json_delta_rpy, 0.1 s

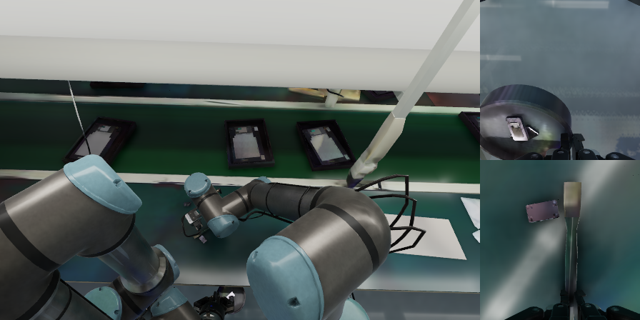R 347 42 17, 11 -17 -98, 81 59 -1, 9. L 92 35 -38, 56 -2 -82, -1 100 -3, 6. Camera -84 -26 935, 62 0 -78, 2 -100 2

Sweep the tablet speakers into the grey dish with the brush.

{"right": {"position": {"x": -11.8, "y": -9.5, "z": 0.1}, "rotation": {"roll": 0.0, "pitch": 0.0, "yaw": 0.6}, "grip": 0.00}, "left": {"grip": 0.00}}
